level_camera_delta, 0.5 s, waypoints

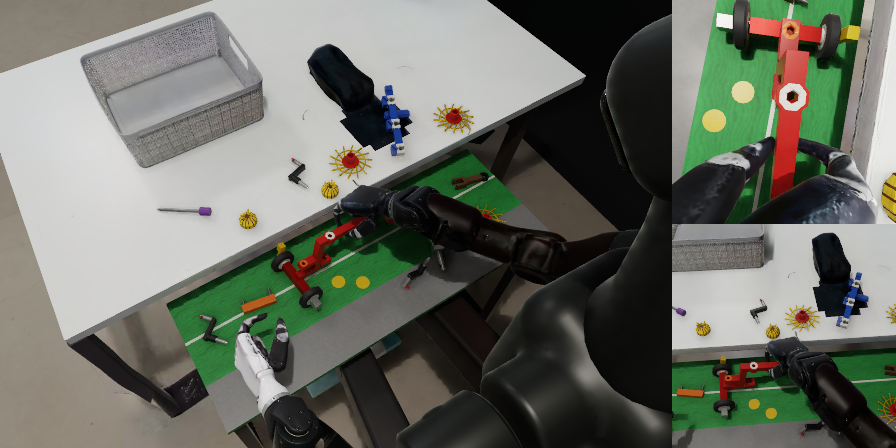R 15 912 573, -35 92 -16, -67 -13 74, 16, tips 1 92 166, -1 130 182, -14 93 121, -32 100 124, -51 106 119. L -118 875 363, 34 24 91, -94 0 35, 22, tips -4 100 163, -4 147 168, 12 111 112, 28 109 113, 48 110 110. Camera 882, 0 84 55, 100 0 0

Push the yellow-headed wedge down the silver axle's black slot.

R500500500500500500515t500497501i500503501 L500500500500500500506t500501500i500499500
